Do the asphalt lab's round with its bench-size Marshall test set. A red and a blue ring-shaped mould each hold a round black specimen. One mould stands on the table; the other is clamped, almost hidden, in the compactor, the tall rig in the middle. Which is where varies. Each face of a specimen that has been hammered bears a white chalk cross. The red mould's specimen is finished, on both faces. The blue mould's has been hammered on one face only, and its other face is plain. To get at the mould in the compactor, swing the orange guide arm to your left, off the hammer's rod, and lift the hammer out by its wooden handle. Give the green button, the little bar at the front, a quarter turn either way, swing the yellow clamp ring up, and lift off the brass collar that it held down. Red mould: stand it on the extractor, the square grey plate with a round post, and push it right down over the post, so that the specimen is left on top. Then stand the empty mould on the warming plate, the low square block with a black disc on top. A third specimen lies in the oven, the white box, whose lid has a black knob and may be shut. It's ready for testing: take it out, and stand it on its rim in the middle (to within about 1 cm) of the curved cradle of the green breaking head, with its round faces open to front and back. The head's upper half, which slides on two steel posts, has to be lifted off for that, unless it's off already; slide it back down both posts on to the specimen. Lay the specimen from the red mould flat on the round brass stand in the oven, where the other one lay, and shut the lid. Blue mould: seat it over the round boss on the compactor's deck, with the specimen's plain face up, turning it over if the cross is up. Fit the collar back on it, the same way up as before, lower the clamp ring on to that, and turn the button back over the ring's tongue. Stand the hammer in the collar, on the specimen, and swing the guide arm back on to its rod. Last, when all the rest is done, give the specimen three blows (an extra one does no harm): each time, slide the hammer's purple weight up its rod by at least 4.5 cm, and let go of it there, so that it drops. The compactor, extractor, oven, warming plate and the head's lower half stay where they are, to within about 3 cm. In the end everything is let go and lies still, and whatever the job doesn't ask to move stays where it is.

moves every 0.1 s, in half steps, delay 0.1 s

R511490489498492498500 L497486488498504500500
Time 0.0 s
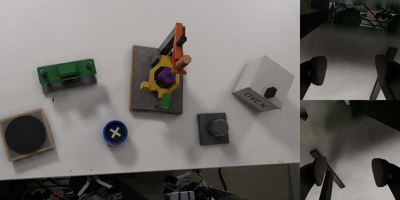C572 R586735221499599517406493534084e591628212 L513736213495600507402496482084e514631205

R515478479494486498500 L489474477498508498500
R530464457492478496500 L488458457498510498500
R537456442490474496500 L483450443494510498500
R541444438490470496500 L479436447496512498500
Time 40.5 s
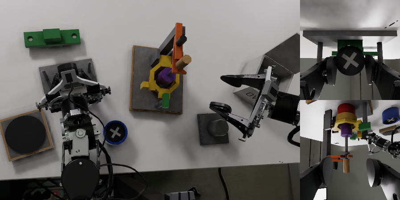C572 R570628283422548539455500411064e645600224 L491666298476552582404499473047e503630204

L502508498
L502508498
L502508496
L502506496
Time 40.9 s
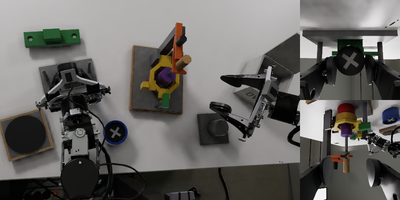C572 R570628283422548539455500411064e645600224 L491666298477553582404499473047e503630204

L502506496
L502506496496500500515
L502506496496500500515
L502504498498500500512
L498494502
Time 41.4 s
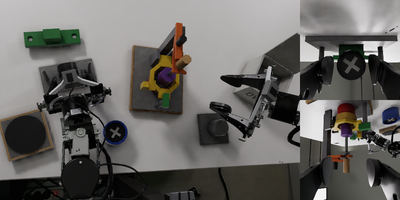C572 R570628283422548539455500411064e645600224 L492668297477556580404499474061e503630204

L498492502
L498492504
L496492504
L500464490
L503436476504500502500
L507406470504502504500
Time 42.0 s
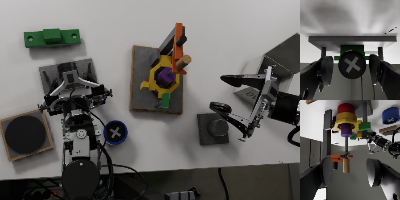C572 R570628283422548539455500411064e645600224 L494664295479557580403500474061e503630202

L510396466498500504500
L491408518496500500500
L475426567494502498500
L450464612496504500500
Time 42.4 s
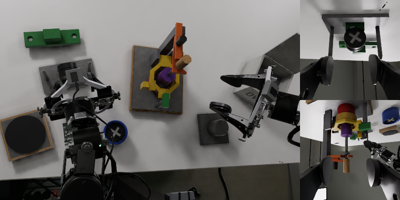C572 R570628283422548539455500411064e645600224 L495651295482565574403500477061e499629206

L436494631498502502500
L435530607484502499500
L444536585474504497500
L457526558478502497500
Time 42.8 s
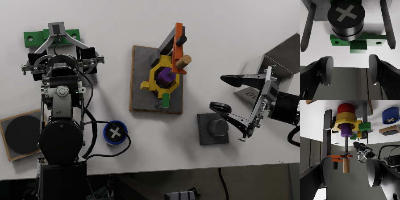C572 R570628283422548539455500411064e645600224 L486659313488575565402499482061e493628226

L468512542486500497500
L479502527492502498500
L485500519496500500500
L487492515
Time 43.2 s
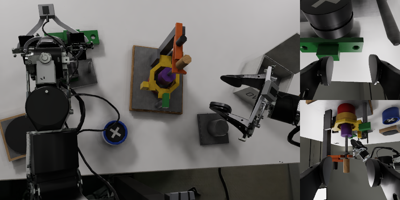C572 R570628283422548539455500411064e645600224 L482662318490582557401500483061e491625236

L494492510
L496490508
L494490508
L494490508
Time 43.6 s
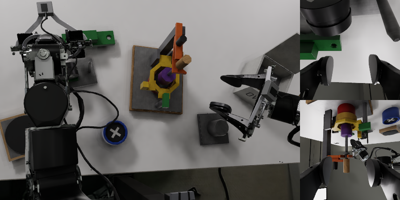C572 R570628283422548539455500411064e645600224 L482663319490582557401500483061e490624237

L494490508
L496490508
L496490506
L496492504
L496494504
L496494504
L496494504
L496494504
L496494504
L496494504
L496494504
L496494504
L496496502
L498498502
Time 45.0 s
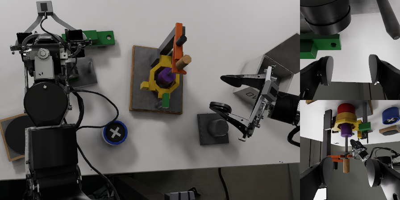C572 R570628283422548539455500411064e645600224 L481662319490581557401500483061e491624237

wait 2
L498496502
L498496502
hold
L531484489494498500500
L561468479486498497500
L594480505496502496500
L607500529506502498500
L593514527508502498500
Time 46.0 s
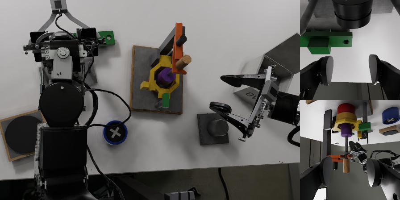C572 R570628283422548539455500411064e645600224 L493658319487583555402498480061e495625238

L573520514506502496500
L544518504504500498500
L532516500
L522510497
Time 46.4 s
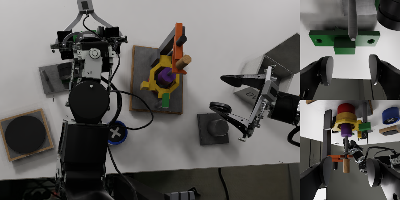C572 R570628283422548539455500411064e645600224 L502660322487580558402499480061e502627239

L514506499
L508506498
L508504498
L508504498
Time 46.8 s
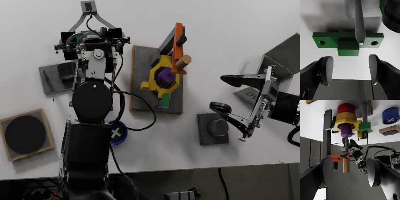C572 R570628283422548539455500411064e645600224 L502660322487581558402499480061e502627239

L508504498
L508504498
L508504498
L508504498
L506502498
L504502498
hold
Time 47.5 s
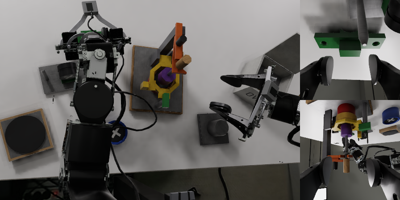C572 R570628283422548539455500411064e645600224 L503661322488581558402499481061e503627240

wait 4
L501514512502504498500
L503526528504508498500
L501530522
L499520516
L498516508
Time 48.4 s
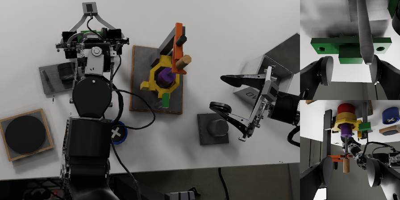C572 R570628283422548539455500411064e645600224 L503667324490580559401500483061e503626241

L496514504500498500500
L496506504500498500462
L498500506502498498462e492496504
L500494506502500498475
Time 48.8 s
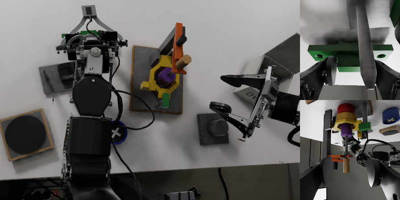C572 R570628283422548539455500411064e645600224 L503669324490580559402500482040e503626241

L496494504502500500485
L492494506502500502485
L492496504500500502485
L492494504
L492494504
L490474508504498502490
L487456511
